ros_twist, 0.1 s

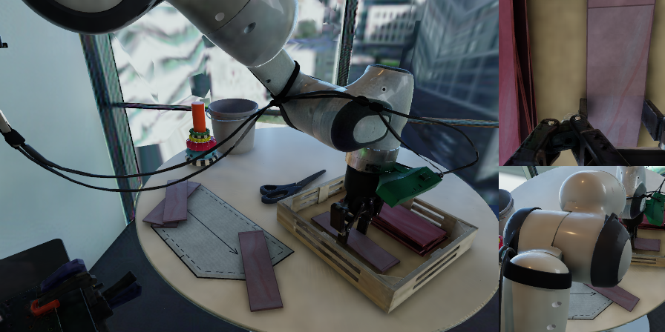R 691 -166 17, -5 -1 -100, -99 10 5, 55. Camera 202 -431 463, 54 69 -47, 78 -62 -1

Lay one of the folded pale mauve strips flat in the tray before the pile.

twist: {linear: {x: 0.004, y: 0.000, z: 0.001}, angular: {x: 0.02, y: 0.02, z: 0.02}}
gripper: {position: 0.038}
